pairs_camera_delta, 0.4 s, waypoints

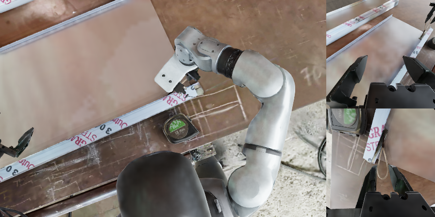R 56 -89 904, -1 28 96, -71 -68 19, 25. L -334 34 798, 35 -64 69, 91 41 -8, 81. Camera 956, 0 -15 -99

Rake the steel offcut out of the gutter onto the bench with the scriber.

R: position x=+8 y=-10 z=-2 rotation rx=+1.3 ry=+0.1 rz=+0.4 grip=-25 | L: position x=+0 y=+0 z=+0 rotation rx=+0.0 ry=+0.1 rz=+0.0 grip=+1
